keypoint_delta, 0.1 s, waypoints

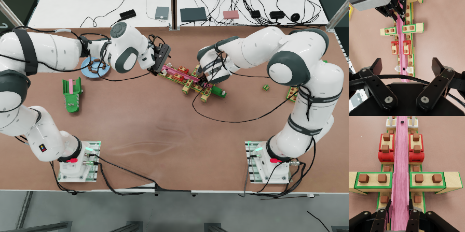R 133 1035 719, -44 85 28, 50 -2 87, 31. L -61 806 662, 44 87 24, -47 45 -76, 88. Camera 1087, -2 91 42, 100 2 0

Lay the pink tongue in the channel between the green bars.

R506489498494500490503501506 L500500500498502497502497504
